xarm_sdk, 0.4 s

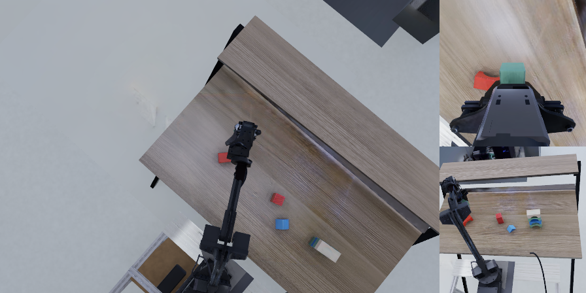R 364 186 102, 2 1 -100, 85 -53 1, 29. Camera 219 148 1184, 8 7 -99, 63 -78 0
arm.set_servo_cartesian([363.7, 186.3, 102.1, 179.4, -1.3, 58.0])
arm.set_gripper_position(435)

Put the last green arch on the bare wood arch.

arm.set_servo_cartesian([334.4, 69.3, 128.8, 178.7, -1.1, 69.5])
arm.set_gripper_position(0)
